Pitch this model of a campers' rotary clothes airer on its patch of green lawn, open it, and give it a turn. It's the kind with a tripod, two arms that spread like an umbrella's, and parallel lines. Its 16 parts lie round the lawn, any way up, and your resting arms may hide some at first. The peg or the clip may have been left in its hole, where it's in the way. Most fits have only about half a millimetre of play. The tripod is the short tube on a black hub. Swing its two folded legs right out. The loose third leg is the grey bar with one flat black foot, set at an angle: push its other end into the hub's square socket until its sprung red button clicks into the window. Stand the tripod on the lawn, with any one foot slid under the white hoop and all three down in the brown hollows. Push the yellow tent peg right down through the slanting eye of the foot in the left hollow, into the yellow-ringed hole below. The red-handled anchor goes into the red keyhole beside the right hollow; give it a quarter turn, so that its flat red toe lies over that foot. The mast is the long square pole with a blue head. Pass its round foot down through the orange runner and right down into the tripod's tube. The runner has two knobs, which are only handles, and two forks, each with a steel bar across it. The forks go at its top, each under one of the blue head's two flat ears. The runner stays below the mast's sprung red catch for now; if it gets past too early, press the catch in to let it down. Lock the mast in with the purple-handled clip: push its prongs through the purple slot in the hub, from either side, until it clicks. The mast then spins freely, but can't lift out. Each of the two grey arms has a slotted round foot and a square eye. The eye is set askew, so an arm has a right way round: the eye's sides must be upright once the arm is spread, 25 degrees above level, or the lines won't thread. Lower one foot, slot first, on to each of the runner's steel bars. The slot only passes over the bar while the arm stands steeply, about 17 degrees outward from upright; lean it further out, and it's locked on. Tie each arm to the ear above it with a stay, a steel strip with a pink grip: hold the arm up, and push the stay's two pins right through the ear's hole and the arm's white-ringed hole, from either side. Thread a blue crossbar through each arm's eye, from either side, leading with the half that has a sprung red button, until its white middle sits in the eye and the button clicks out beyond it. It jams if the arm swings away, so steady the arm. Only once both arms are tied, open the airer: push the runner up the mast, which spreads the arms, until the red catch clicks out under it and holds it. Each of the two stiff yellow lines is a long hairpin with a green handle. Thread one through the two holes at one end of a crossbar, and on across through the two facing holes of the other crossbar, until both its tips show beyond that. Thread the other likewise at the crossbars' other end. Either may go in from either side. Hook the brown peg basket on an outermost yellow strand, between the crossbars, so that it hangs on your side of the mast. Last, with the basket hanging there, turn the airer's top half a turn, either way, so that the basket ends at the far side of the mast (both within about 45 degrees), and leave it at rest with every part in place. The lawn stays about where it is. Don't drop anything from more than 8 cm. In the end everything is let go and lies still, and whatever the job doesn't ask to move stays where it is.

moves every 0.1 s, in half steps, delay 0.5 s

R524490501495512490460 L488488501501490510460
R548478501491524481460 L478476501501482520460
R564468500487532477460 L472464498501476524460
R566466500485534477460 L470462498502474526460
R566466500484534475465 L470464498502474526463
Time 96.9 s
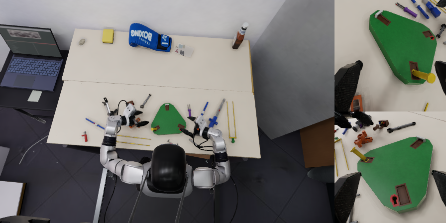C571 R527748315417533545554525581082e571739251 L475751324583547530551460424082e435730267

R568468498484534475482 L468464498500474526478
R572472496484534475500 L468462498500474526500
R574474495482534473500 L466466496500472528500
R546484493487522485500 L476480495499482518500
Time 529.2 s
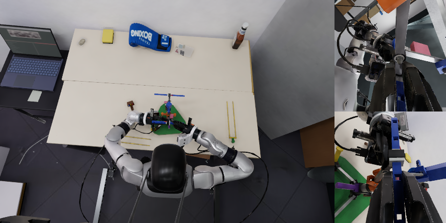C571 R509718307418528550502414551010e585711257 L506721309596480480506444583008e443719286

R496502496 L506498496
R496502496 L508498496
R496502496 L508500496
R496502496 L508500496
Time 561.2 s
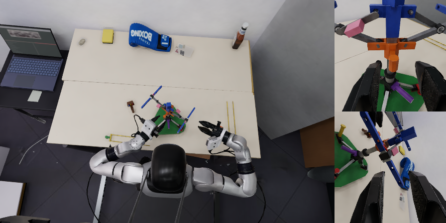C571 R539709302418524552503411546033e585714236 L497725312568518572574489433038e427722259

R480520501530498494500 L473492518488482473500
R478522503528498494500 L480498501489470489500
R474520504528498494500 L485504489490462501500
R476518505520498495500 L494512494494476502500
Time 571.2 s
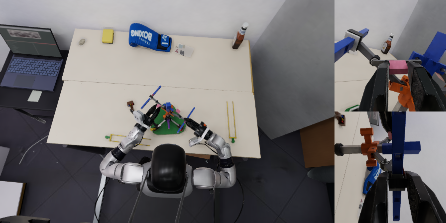C571 R524716310419502558499400501018e575736245 L494716328559482578567457439020e435734259

L500516500494500502490
L500516500494500502490
L502514502488498507490
L504512506483496513490
L506510508479494515490
L504508506479494515490
L502508504485496509490
L502510502490498505490
L500510500
L500510500
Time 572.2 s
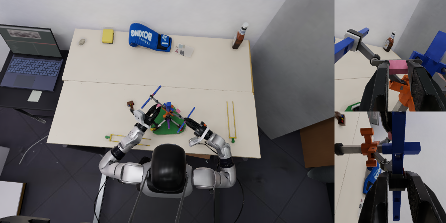C571 R524716310419501559499400501018e575736245 L494716328558489580570457443020e434733261

L500510500
L500510500
L500510500
L500510500
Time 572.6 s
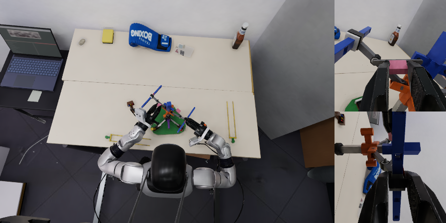C571 R524716310419501559499400501018e575736245 L495716329557495582572456447019e433731263

L500510500
L500508500
L500508500
L500508500
L500508500
L502508504
L504508506
L504508506
L500506504
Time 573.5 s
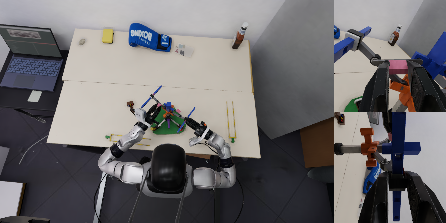C571 R524716310419501559499400501018e575736245 L495716329557495582572456447019e434731263

L500504502
hold
L500504502
L498504504
L500504504
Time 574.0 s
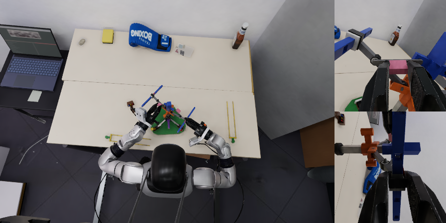C571 R524716310419501559499400501018e575736245 L495716329557496582573456447019e434731264

L500504504
L500504502
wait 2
L500504502
L500504502
R500500500500500500515 L500502502500500500515
R500500500500500500515 L500500500500500500515
R510498493500500500511 L494498492500498500511
R517492491 L483470489510496493500
R521490489 L483466485511498491500
R519488489 L485462487511498491500
R519488489 L489462489511500491500
R517488491 L489462489511500491500
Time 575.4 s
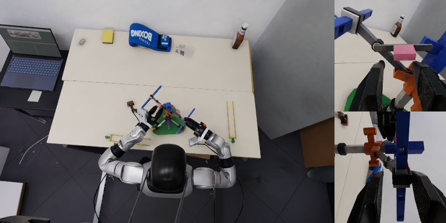C571 R524717310419504558497400503031e575735245 L496722328558504581575457449032e433731263

R517488491 L487464491511498491500
R514490493 L490464493513498491500
R510490495 L494464496513498491500
R506490498 L496466500511498491500
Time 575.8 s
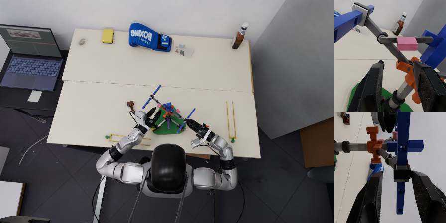C571 R527718308419504558497400503031e576734242 L493722325557505582575457450032e432730259

R504490500 L496466502511498491500
R504492500 L496466504512498493500
R504492500 L496468504512498493500
R504490500 L496468504512498493500
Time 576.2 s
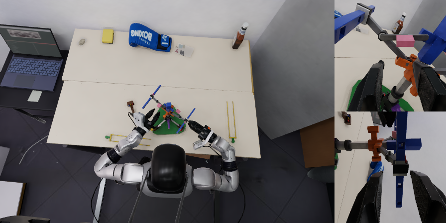C571 R529717307419504558497400502031e577734241 L492722323557505582575456450032e431729257

R504492502 L496468504511498491500
R504492500 L496468502511498491500
R504492500 L496468502512498493500
R504492500 L496470504512498493500
R504490500 L496468504512498493500
R504490500 L496468504512498493500
R504492500 L496468504512498493500
R502492500 L496468504512498493500
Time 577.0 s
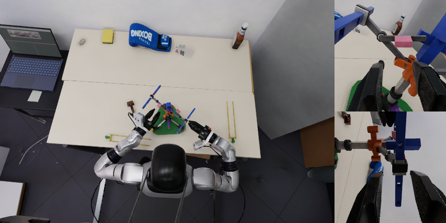C571 R529717307419504558497400502031e577734240 L492722323557504582574456450032e431729257

R504492500 L496468504512498493500
R534494502497510510500 L496468504512498493500
R564494502491520517500 L496468504512498493500
R554492503493516514500 L498476502508500494500
R553486513493520516500 L498484500506500496500
R557490523487526521500 L500492500
R570496530482534525500 L500494500
R572498534482536527500
R570502530480536527500
